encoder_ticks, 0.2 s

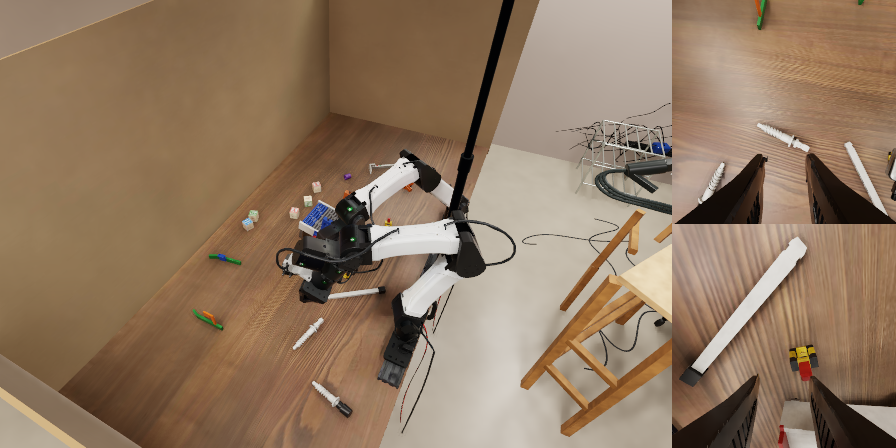R joints 59 134 115 -71 0 -19, 233 138 66, -1 0 -100, 98 -22 -1, 37. L joints 28 67 61 -57 8 17, 256 359 207, 48 9 -87, 17 -99 -1, 28. Camera -65 832 1046, 31 -62 -72, -90 -44 0
2718,3572,3356,1235,2046,1834,37,2365,2806,2741,1404,2137,2238,28

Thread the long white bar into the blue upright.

2737,3555,3370,1220,2029,2024,43,2367,2811,2754,1400,2149,2243,29
